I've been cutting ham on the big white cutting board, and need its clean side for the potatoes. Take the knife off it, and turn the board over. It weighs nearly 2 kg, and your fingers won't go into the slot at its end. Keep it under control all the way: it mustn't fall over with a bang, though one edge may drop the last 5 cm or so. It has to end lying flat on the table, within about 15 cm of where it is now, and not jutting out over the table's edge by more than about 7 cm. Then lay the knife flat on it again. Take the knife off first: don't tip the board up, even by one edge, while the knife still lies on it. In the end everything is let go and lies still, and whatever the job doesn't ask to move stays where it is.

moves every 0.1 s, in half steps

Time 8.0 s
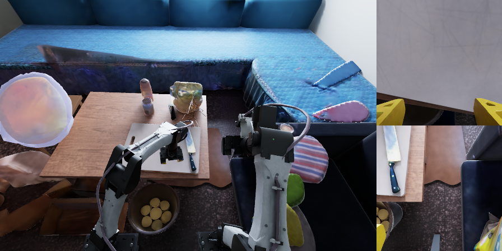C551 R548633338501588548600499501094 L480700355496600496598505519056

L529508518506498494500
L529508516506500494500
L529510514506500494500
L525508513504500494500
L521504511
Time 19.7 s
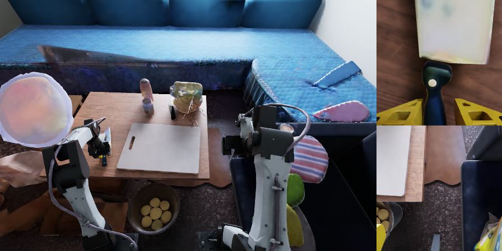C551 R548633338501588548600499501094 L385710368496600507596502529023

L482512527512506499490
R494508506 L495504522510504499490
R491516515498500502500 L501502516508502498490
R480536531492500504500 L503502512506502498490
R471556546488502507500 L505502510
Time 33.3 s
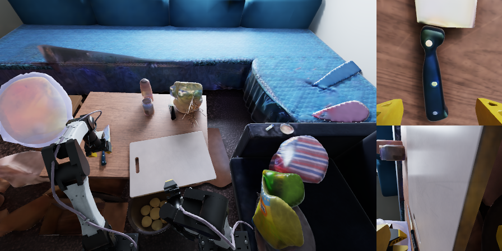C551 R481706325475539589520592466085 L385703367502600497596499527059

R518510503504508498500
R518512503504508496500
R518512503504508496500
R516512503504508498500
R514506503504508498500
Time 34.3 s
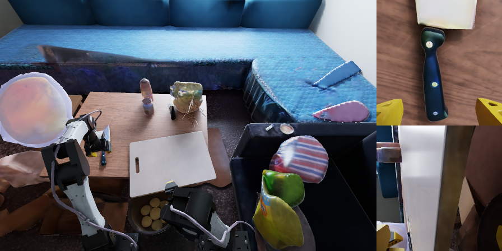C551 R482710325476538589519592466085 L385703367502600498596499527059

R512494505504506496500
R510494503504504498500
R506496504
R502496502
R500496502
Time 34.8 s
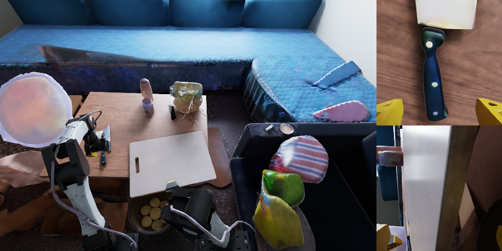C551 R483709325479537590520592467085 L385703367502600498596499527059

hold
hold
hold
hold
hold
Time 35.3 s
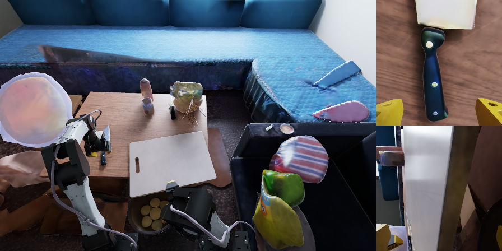C551 R483709325479537590520592467085 L385703367502600498596499527059

R499502512500502502489 L494510506500498500493
R497504524498504506489 L489522513500498500493
R498508534498504506477 L487532515498496500492
R492514537496502508481 L489532513500496500495
R488516533496500506491 L491526513
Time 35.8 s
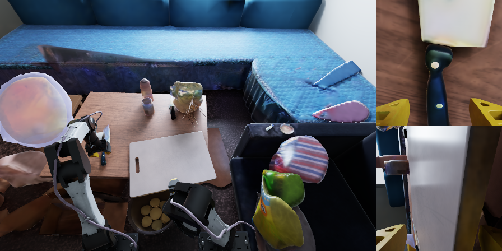C551 R485708331482535592513594467057 L383708369502600497596499528048

R486516527496498504500 L493518510
R485514521496496504500 L492514508
R485512519496496504491 L494512506
R487512519496496504491 L496512506
R485512519496498504495 L498512506
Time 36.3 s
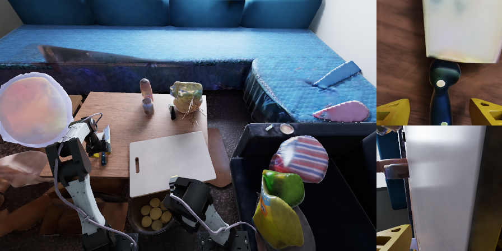C551 R484709335482535592510594467048 L382711370502600497596499528048

R485512519496498504500 L500512502
R487512513 L500510500
R488512509 L502508498
R488510505 L502508496
R488510505 L502508496
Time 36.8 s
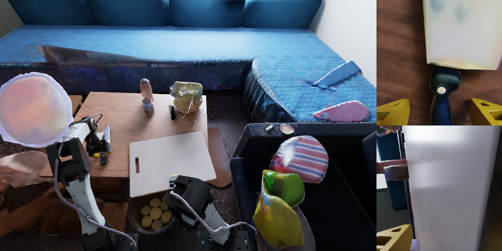C551 R484710336482535592509594466048 L382711371501600498596499528048

R488510505 L502508496
R488510505 L504508494
R492508502 L504508494
R496506500 L504508492
L504506494
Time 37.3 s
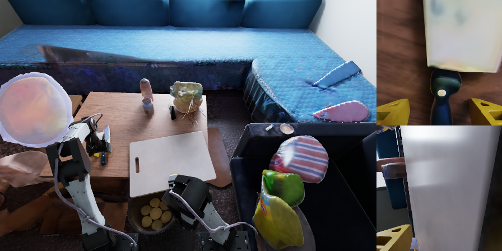C551 R483711337480536591509593465048 L382711371501600499596499528048

L504506494
L504506494
L504506494
L504506494
R500500500500500500460 L504506494496500500460
R500500500500500500460 L504506494496500500460
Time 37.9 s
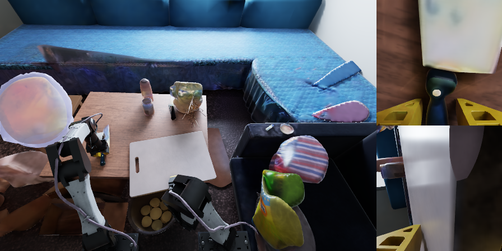C551 R483711337480536591508593465032 L381711371501600499596500528025

R500496502502500500468 L504506494498500500474
R502498500502500498469 L506506496498500498478
R502498500502500498469 L506506494498500498478
L504506494498500498478
R502490502 L504500494
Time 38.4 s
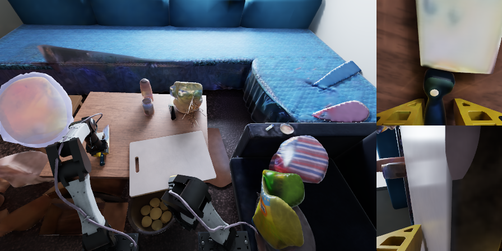C551 R482711337480535591508594465031 L381711371501600498596500528023

R500480504 L504494494
R500452508 L504476494
R497424514 L504460496
R495396520 L502438500
R493384526504498500472 L497416512
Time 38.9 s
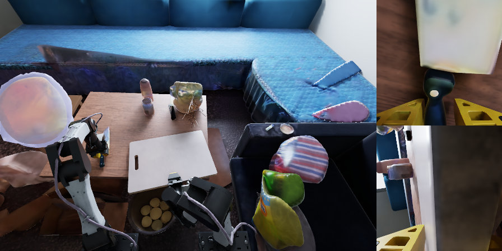C551 R483700338482538591508593463024 L383710367503600492596499529023

R492384529500498502475 L493410522510500505490
R488390529496496500478 L490410531514500507490
R487406525494496500481 L492416529516500507490
R487410525488496501483 L491426527516500505490
R486400529486496499483 L493432524514500505490
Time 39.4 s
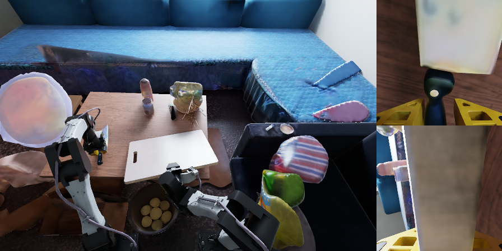C551 R482684343483548586511588453017 L383703368503600491596499529023

R486392531486496501483 L493432524514500505490
R491386527484498501490 L491438525516500507490
R495378524480498501490 L493446522514500505490
R497386520484498501490 L493448520514500505490
R509386514484498503490 L493448520514500505490
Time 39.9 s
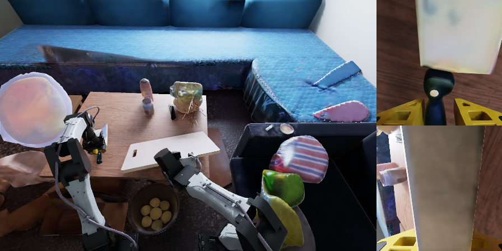C551 R483670347487567573516574435017 L382701368503600492596499529023

R517382509478500501490 L493448520514500505490
R513396509486502505490 L493448520514500505490
R517398509486504505490 L493452518512500505490
R524398505480504505490 L497460512510500505490
R520404505486506507490 L498470508508500504490
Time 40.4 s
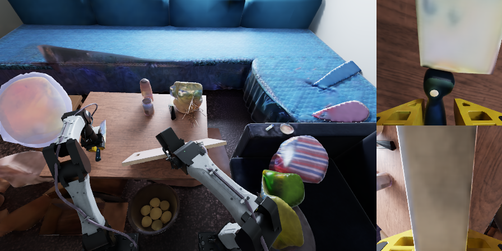C551 R489657346492583555520555419016 L382696370501600496596500529023

R522402505486506509490 L500482504
R520406503484506507490
R522402503486508509490
R512416503499508512490 L500504500
R508418506505506514490 L500504500
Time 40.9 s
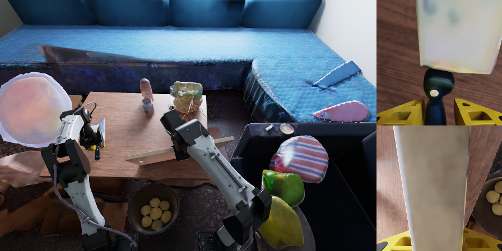C551 R494650344497593537521536409015 L381695371501600498596500529023

R506416508507506514490 L500504500
R508412506507508514490 L500504500
R508412506511508513490
R506412508515508515490
R505414510519508515490
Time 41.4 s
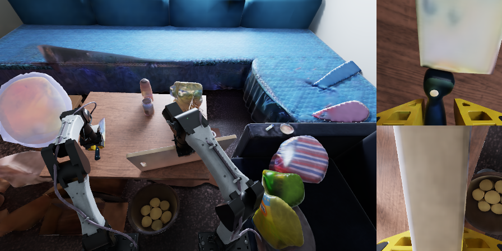C551 R496648343500597525521525405015 L381695371501600498596500529023

R507410510521508515490
R507408510521508515490 L500504500
R509404510521508515490 L500504498
R507408512527508516490 L500504498
R503410514533508518490 L500504498
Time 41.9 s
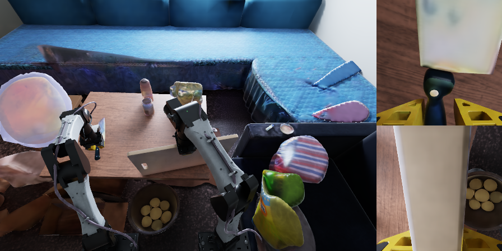C551 R497647343502599517521516403015 L381694371501600498596500529023

R501410514535506518490 L502504498
R501410514535508518490 L502504498
R501410514535508518490 L500504498
R501412512535506518490 L500504498
R503416512533506516490 L502504498
R504426506529506512490 L500504500
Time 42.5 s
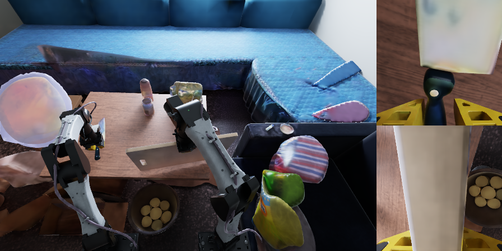C551 R496643345498598522519522404015 L381694371501600498596500529023

R508434502525506511490 L500504498
R510448497520504507490
R510464497514502503490 L502504498
R506480500510500501490 L502504498
R500494504 L502504498
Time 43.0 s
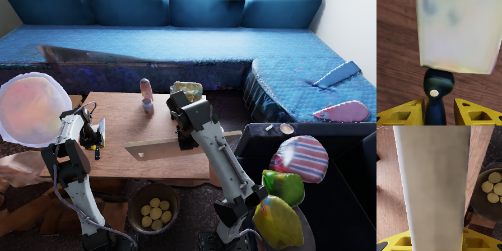C551 R498635344495595531516532406015 L381694371501600498596500529023

R498504504 L500504498
R496506504 L500504498
R496506504
R496506504
R498508502
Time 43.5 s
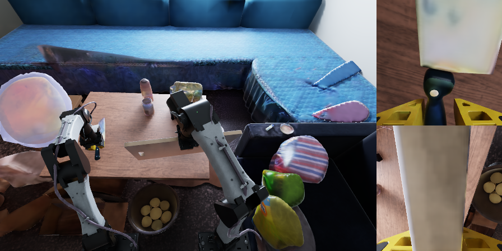C551 R498635344495594532515533407015 L381694371501600498596500529023

R498508500
R498508500
R500508500
R500508500
R500508500
R500508500
R500508500
R500508500498484492490
R500506500499466486490
R498506500501432474490
R498506500504404464490
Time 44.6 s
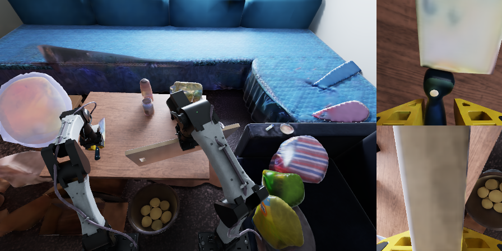C551 R498635344495594532535532412015 L381694371501600498596500529023

R498506500505376454490
R500506500505360448490
R500506500507350444490
R500506500507344442490
R500506500507342442490
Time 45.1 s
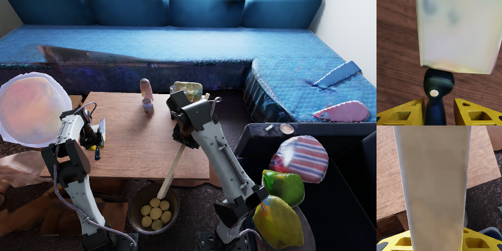C551 R498635344495594532595515473015 L381695371501600498596500529023

R500506500507342440490
R498506500507342442490
R500506502507342442490
R500506502507342440490
R498506502507342440490
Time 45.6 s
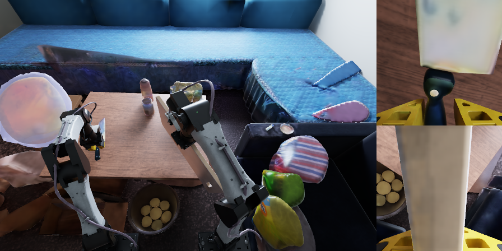C551 R498635345495594533576483563015 L381695371501600498596500529023

R498506502507344442490
R500506502507348442490
R500506502505368450490
R500506500504390458490
R490510507504430472490
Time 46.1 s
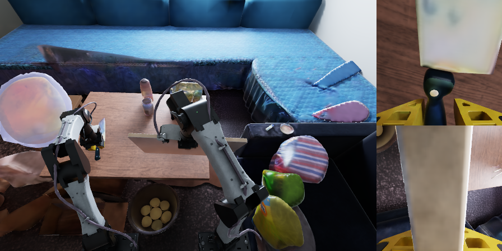C551 R498635345495594533499467594015 L381695371501600498596500529023

R483514511507464484490
R461526524516490491490
R446532533522504495490
R440532535526514497490
R444528535530522498490
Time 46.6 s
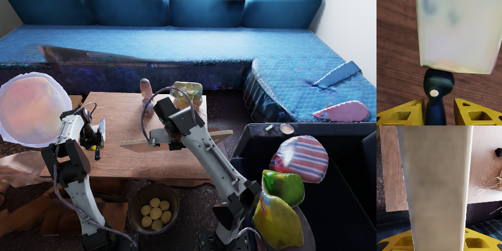C551 R486641350493590542489457590015 L381695371501600498596500529023

R458524536528524496490
R466530540534528494490
R471536548537530490490
R487528545535528488490
R500532536539526488490
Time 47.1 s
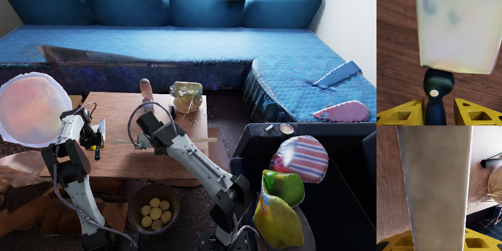C551 R473652355492583555497445583015 L381695371501600498596500529023

R508544532545526485490
R519550519549524485490
R534542502551522487490
R546526495539520486490
R547532485535520486490
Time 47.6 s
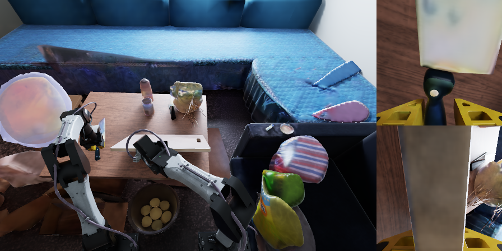C551 R469666355494568573500427568015 L381695371501600498596500529023

R543544482537518486490
R543542486533520486490
R541548480533520486490
R539556474535518486490
R541554476533520486490
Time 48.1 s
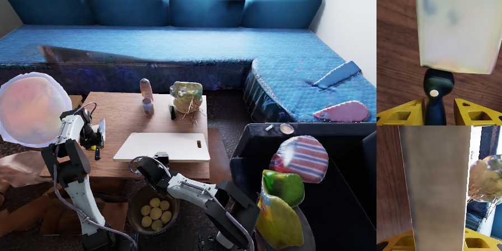C551 R470676350494551586500414551015 L381695371501600498596500529023

R539558474533520486490
R537568474537520488490
R535564478533522488490
R535568478531522488490
R535574478529522488490
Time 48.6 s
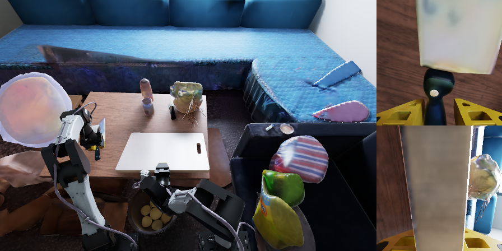C551 R470688345493533594500405533015 L381695371501600498596500529023

R535566480523522487490
R537568482517522489490
R539572482513522489490
R541570482509520489490
R543570484503520490490
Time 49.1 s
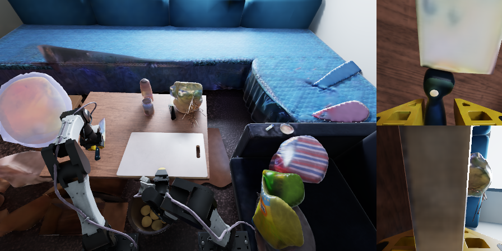C551 R469696343495521598501402521015 L381695371501600498596500529023

R545572483501518490490
R545576485499518490490
R545576485497516490490
R545576487495516490490
R545578487493516490490
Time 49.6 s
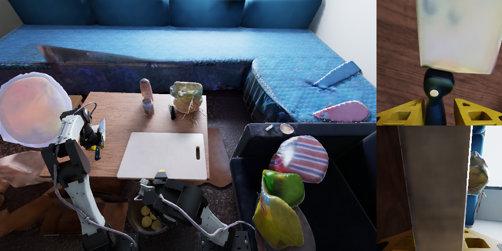C551 R468699342496517599501401517015 L381695371501600498596500529023

R545580487491514490490
R545582487492514492490
R547582485492512492490
R547584485489512491490
R547584485489510491490
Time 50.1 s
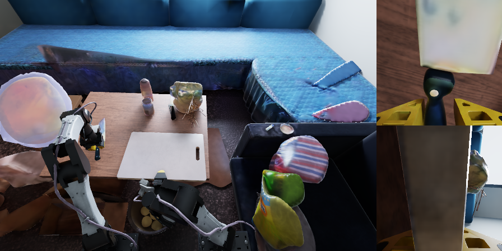C551 R468700342498515599501401515015 L381695371501600498596500529023

R547582487490510493490
R549582487488510493490
R549578487488510493490
R549578487488510493490
R549578487488510493490
R549578487488510493490
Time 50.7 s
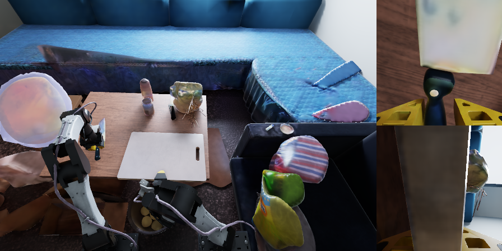C551 R468702341498515599501401515016 L382695371501600498596500529023

R547574487488510493490
R543564490490508493490
R535546490492506494490
R528536492494504496490
R528534494494504496490
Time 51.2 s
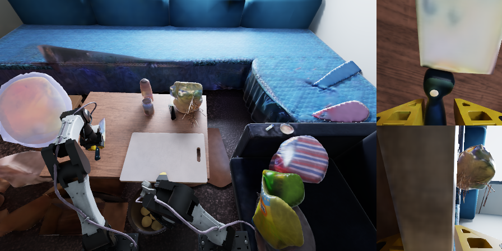C551 R470706341501517599500401517018 L382695371501600498596500529023

R527534482494504496509 L512498497
R526534470494504496500 L522496495500504500490
R524532473494504496540 L543490490500512500490
R513520483496500496540 L562478492506520502490
R502520492493494490523 L578464496510530503490
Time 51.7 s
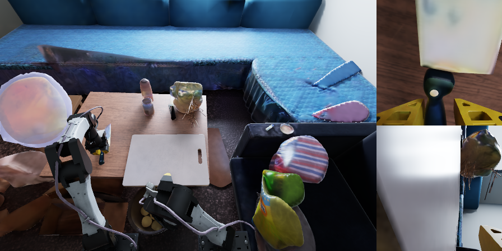C551 R476708338508517598506402517058 L389700366503600491597499524023

R488514493493488488500 L582452497514538503490
R481516491493484484500 L558452503516532503490
R479514481491482482500 L558460501514536503490
R478514473491482482500 L566466496512542503490
R481510475493484486500 L554468497510534501490
